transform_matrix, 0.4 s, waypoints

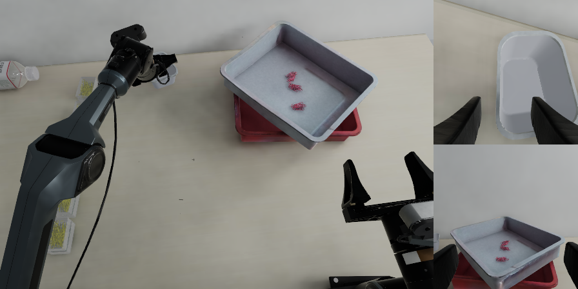R 189 -295 259, 100 3 3, 3 -100 0, 100. L 602 105 64, 55 -1 -84, 21 -97 15, 45. Camera -3 -4 721, 49 -6 -87, -11 -99 1
right matrix: -0.032 0.027 0.999 0.189 -0.006 -1.000 0.027 -0.295 0.999 -0.005 0.032 0.259; gripper: 0.100
left matrix: 0.811 0.210 0.547 0.602 0.259 -0.966 -0.013 0.105 0.525 0.152 -0.837 0.064; gripper: 0.045

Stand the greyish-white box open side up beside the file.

right matrix: -0.033 0.027 0.999 0.189 -0.004 -1.000 0.027 -0.295 0.999 -0.003 0.033 0.259
left matrix: 0.817 0.203 0.540 0.612 0.256 -0.966 -0.024 0.107 0.517 0.158 -0.841 0.044; gripper: 0.037
